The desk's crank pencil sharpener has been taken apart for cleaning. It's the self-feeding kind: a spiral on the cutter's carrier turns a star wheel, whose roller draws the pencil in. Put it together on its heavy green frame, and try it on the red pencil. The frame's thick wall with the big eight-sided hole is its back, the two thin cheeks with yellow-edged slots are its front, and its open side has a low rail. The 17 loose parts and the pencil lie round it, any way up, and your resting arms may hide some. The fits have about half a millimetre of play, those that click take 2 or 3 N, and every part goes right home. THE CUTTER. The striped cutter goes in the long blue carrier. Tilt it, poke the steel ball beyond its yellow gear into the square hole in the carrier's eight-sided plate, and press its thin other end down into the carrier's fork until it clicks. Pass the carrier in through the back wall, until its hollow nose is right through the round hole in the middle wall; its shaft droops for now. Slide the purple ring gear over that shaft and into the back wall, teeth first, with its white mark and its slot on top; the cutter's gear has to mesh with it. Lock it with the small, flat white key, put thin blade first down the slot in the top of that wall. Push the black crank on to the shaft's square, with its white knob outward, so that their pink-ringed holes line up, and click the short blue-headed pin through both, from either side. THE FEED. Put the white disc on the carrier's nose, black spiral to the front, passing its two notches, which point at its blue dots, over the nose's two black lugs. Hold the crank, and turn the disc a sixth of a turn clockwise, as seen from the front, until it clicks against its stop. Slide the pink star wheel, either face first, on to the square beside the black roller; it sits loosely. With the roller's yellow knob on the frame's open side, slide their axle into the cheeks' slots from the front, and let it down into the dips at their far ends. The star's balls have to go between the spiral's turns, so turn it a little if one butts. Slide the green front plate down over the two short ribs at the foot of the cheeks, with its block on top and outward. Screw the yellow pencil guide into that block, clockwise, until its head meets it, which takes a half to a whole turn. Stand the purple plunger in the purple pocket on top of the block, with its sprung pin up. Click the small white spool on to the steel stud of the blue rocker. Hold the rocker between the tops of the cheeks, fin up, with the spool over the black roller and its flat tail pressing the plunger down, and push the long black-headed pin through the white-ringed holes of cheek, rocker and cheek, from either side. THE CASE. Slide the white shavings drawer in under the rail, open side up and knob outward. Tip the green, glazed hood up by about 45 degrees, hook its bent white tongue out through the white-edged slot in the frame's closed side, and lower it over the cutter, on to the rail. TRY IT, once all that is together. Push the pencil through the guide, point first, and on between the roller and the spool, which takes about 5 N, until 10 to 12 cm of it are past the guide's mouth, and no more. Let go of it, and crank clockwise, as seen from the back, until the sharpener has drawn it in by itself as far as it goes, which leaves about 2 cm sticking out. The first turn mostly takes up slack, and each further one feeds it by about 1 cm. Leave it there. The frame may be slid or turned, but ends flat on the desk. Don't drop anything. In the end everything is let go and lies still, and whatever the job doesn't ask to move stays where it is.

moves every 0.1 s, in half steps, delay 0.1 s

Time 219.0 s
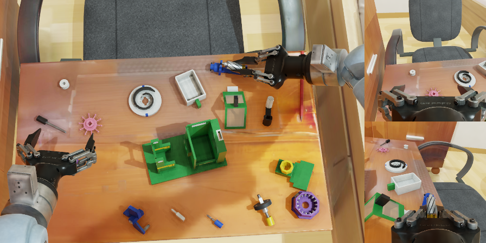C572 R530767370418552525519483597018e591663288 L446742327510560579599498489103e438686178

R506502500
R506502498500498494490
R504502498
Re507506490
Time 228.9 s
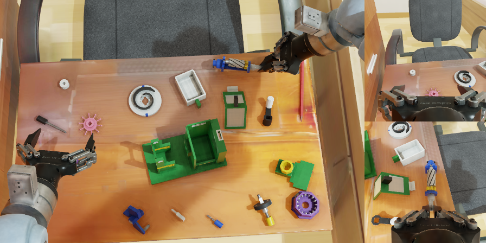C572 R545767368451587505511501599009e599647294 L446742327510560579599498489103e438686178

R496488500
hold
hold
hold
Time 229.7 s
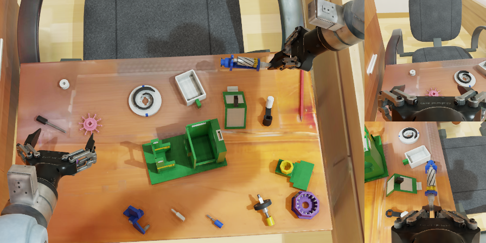C572 R549757365451587503507501600009e608639292 L446742327510560579599498489103e438686178

R516450427500478502492
R508480426500478502492
R502498420498478502492
R503498450498486500492
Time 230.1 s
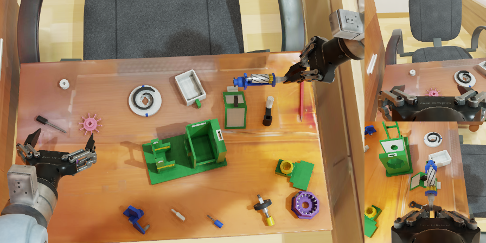C572 R555746350451587496492500600009e619631284 L446742327510560579599498489103e438686178

R492516458500488500492
R483532453500486502492
R483542441498486502492
R490526463498492500492
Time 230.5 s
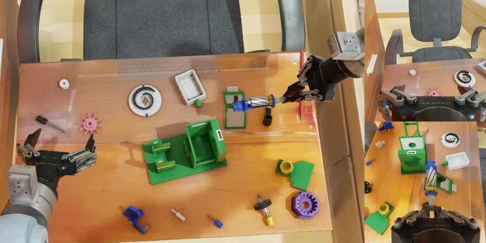C572 R554750341451587491482500598009e621630282 L446742327510560579599498489103e438686178

R487522475500494500492e494502508
R489528481500494500492
R487530477498492500492
R491524485
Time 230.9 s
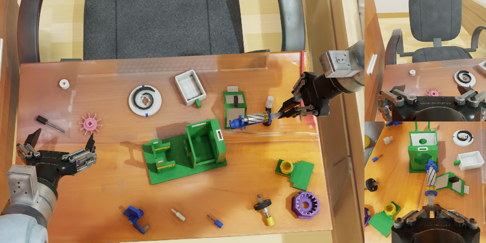C572 R552756335452587488478501597009e620632282 L446742327510560579599498489103e438686178

R495520488
R497516490500498500492
R494514492500496502492
R492514494
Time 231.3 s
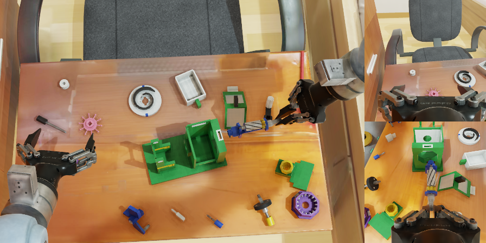C572 R551759333452587487476501597009e619633283 L446742327510560579599498489103e438686178

R496516492
R497514490500496500492
R496508494
R496504500
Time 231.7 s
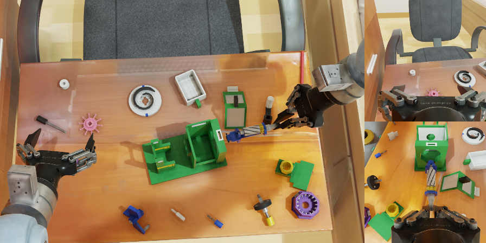C572 R551762331452587487474501597009e619635283 L446742327510560579599498489103e438686178

hold
hold
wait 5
R488500497
R478500495
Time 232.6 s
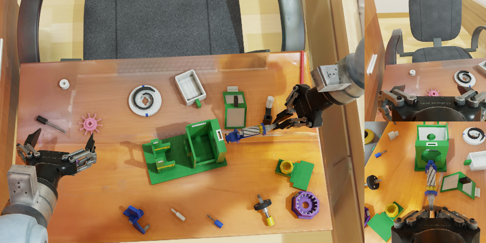C572 R550762332452587487474501597009e618635283 L446742327510560579599498489103e438686178

R461498488
R451498485
R463498488
R468498490
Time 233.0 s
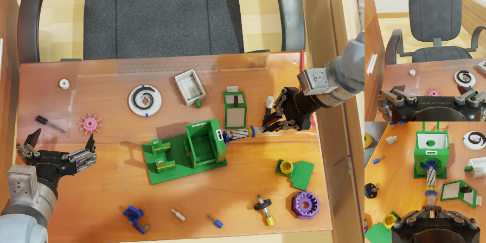C572 R543762330452587487474501597009e617636284 L446742327510560579599498489103e438686178

R472500492
R466498492
R474498493
R480496495
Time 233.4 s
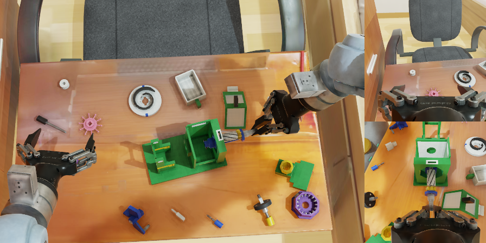C572 R538762329452587486474501596009e616636285 L446742327510560579599498489103e438686178

R482496495
R480496495
R484496497
R484494497
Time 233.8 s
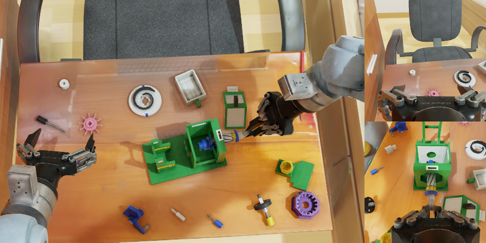C572 R536762328452587486474501596009e616636286 L446742327510560579599498489103e438686178

R484492497
R488492499
R492494502
R496496502
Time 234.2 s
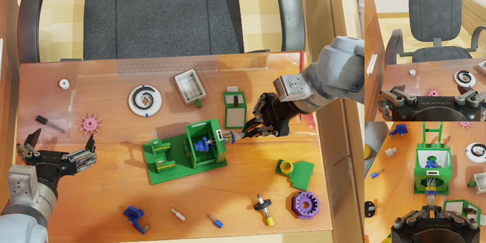C572 R534761327452587486474501596009e615636286 L446742327510560579599498489103e438686178

R496498502
R498498502
R498498502
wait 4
R498498500500502500492
R496498500
R494498498
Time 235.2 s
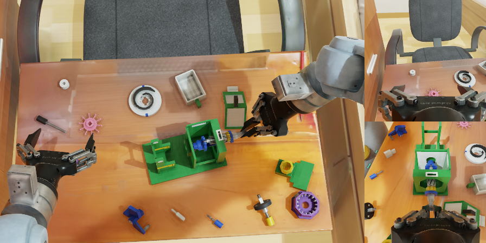C572 R533761327452587487474501597009e615636286 L446742327510560579599498489103e438686178

R496500500
R492500498
R490500497
R488500495
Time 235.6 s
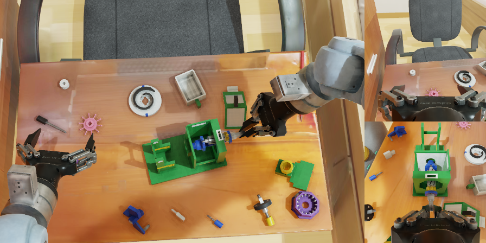C572 R532761327452587487475501597009e615636286 L446742327510560579599498489103e438686178

R488500497
R488502497
R488502495
R490502495
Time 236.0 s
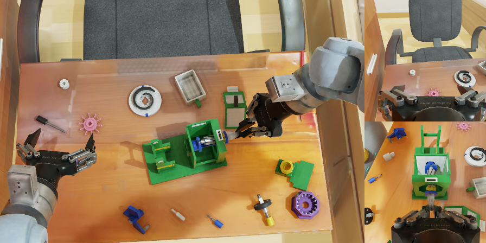C572 R530761327452587487475500597009e615637287 L446742327510560579599498489103e438686178

R488502495
R488502495
R486500495
R482500493
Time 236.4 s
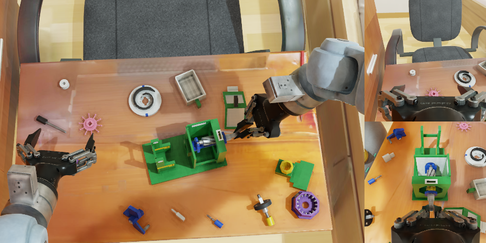C572 R529761326452587487475501597009e614637287 L446742327510560579599498489103e438686178

R478500493
R484500493
R496500498
hold
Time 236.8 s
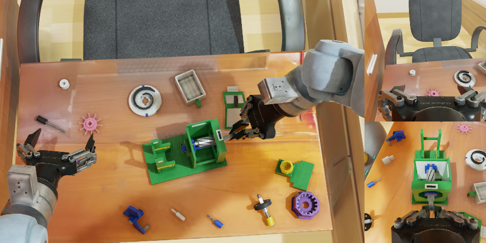C572 R527761326452587487475500597009e614637287 L446742327510560579599498489103e438686178

hold
R496500498
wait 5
R498502498500500504492
R498504498500500506492
R498506498500500508492
R498506498498500508492
R498504498
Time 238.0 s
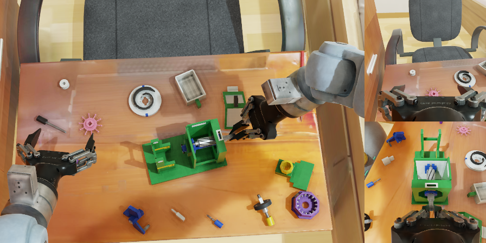C572 R527762326449585487475500597009e614638287 L446742327510560579599498489103e438686178

hold
hold
hold
R498500500500500500514
R498500500500500500513
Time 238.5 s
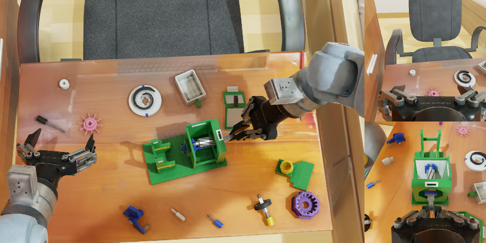C572 R527762326448584486475500597010e614639287 L446742327510560579599498489103e438686178

R498500500500500500511
R510502503
R510502503
R510502503
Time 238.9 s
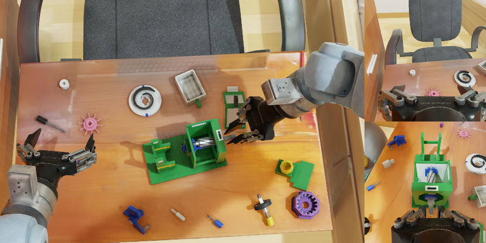C572 R525762325447584486474500597021e613639287 L446742327510560579599498489103e438686178

R506502500
R504502500
hold
hold
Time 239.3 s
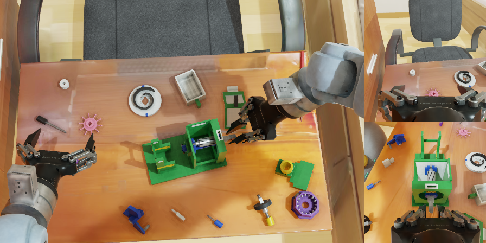C572 R526762325447584486475500597021e614639286 L446742327510560579599498489103e438686178

hold
R502482500
R502464500
R510454493502502504500
R519456483502504508500
R540480468499508510540
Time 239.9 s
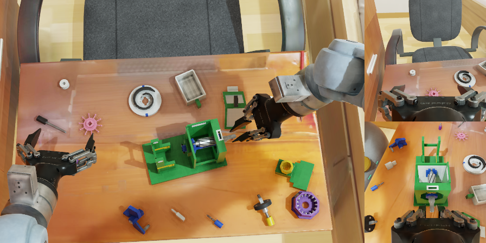C572 R529756325447584487476500597021e618636283 L446742327510560579599498489103e438686178

R546498461499510512540
R555510451497512512535
R534508466498506508516
R532506470498506508506
